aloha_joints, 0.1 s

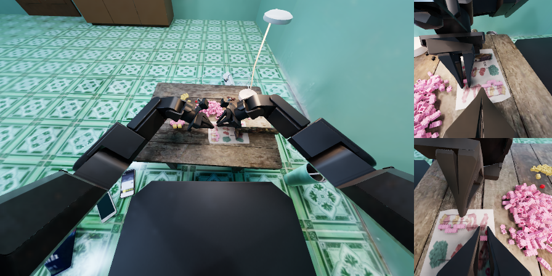R joints -39 25 44 -75 -46 60 45, 543 -34 14, -1 75 -66, 100 2 0, 12. L joints 36 -19 -37 73 48 -72 -44, 510 2 35, -14 -86 -50, -99 16 1, 0. Torso joints 340. Base. Camera 218 24 439, 50 -1 -86, 1 -100 1
[0.621, -0.337, -0.648, 1.279, 0.841, -1.252, -0.769, 0.00, -0.689, 0.430, 0.775, -1.306, -0.803, 1.055, 0.790, 0.12, 0.340, 0.000, 0.000, 0.000]

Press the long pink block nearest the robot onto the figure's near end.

[0.609, -0.336, -0.644, 1.297, 0.816, -1.209, -0.770, 0.00, -0.696, 0.433, 0.775, -1.325, -0.844, 1.040, 0.841, 0.08, 0.340, 0.000, 0.000, 0.000]
